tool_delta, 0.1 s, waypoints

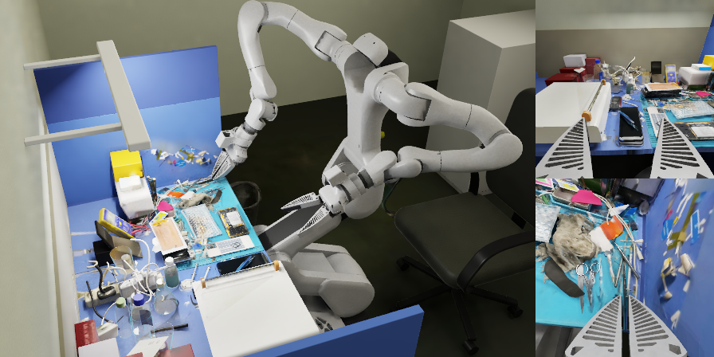R -199 1208 1782, -54 84 -4, -44 -25 86, 8. L 76 1066 1329, -86 39 -32, -34 1 94, 119. Camera 1228, 0 56 83, 100 0 0

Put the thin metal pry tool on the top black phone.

R499500502498500501501
